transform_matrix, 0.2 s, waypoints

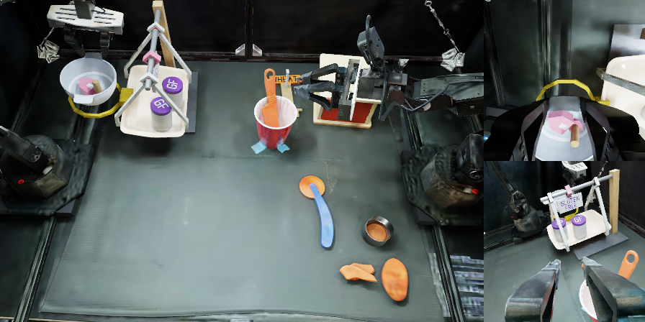R 89 -106 260, 25 96 -14, 94 -28 -20, 22. L 248 364 178, -1 15 -99, 6 -99 -15, 37. Camera -427 -3 812, 52 1 -85, 3 -100 0
right matrix: 0.231 0.940 0.250 0.089 0.085 -0.276 0.957 -0.106 0.969 -0.199 -0.144 0.260; gripper: 0.022
left matrix: 0.998 0.060 -0.013 0.248 0.061 -0.987 0.150 0.364 -0.004 -0.150 -0.989 0.178; gripper: 0.037

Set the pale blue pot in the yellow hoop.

right matrix: 0.232 0.939 0.252 0.089 0.086 -0.278 0.957 -0.106 0.969 -0.200 -0.145 0.260
left matrix: 0.998 0.062 0.006 0.259 0.061 -0.989 0.132 0.363 0.014 -0.131 -0.991 0.178; gripper: 0.000
